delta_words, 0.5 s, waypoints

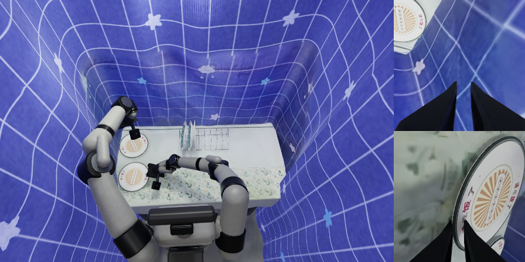R -286 1255 465, -65 76 -3, -76 -65 -5, 13. L -377 894 572, -62 78 -2, -59 -49 -64, 16. Camera 1270, 0 85 52, 100 0 0

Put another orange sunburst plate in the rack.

R left 1 down 3 tipaway 0 open 1 L right 0 open 1
